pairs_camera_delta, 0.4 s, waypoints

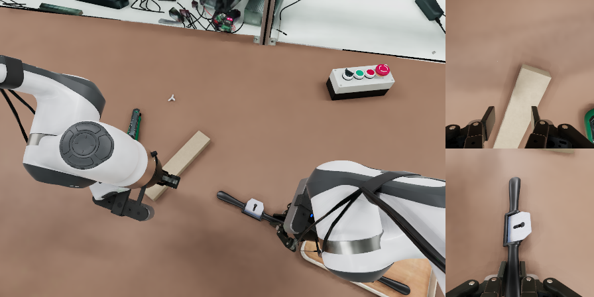R 137 182 756, -51 15 85, 44 -80 41, 19. L -152 76 757, 11 23 97, -94 -30 18, 49. Camera 771, 0 -46 -89

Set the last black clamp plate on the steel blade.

R: position x=+0 y=+0 z=+0 grip=-19 | L: position x=-161 y=-24 z=+41 rotation rx=-13.6 ry=-6.8 rz=-1.5 grip=-18
